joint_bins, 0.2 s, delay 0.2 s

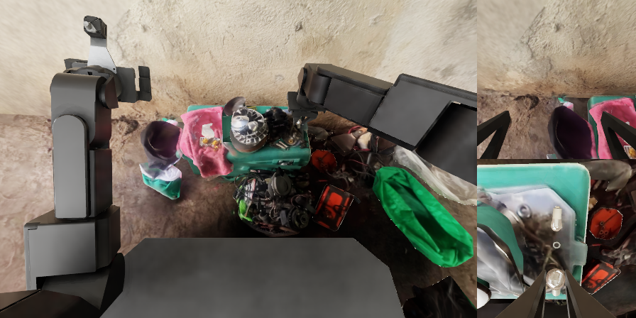R joints -56 20 76 -61 -74 -41 70, 646 -163 247, 2 1 -100, -4 -100 -1, 20. L joints 16 -12 2 109 3 -1 -64, 616 285 440, 86 12 -49, 5 -99 -16, 99. Torso joints 327. Base. Camera 216 25 760, 50 0 -87, 0 -100 0

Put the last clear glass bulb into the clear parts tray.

128 127 128 131 128 130 126 39 128 128 128 128 128 128 128 253 128 128 128 128
